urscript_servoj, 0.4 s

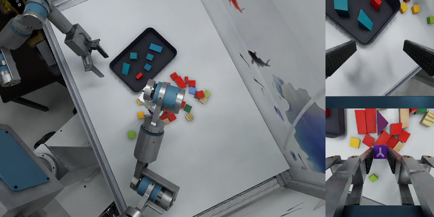R joints 153 -98 -112 -62 19 123 17, 461 -129 98, -1 0 -100, 18 -98 0, 28. L joints -111 -90 114 -109 -36 108 5, 449 156 85, 5 -48 -87, -74 -61 29, 92. Camera 379 -265 1096, 11 12 -99, 70 -71 0
servoj([2.6728, -1.7104, -1.9474, -1.0850, 0.3351, 2.1516, 0.2964]) # right
rq_move(179) # right
servoj([-1.9385, -1.5699, 1.9978, -1.8965, -0.6205, 1.8820, 0.0882]) # left
rq_move(3) # left

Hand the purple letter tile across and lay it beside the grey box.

rq_move(255) # right
servoj([-1.8200, -1.6860, 2.0433, -1.8068, -0.6520, 1.5516, 0.4947]) # left
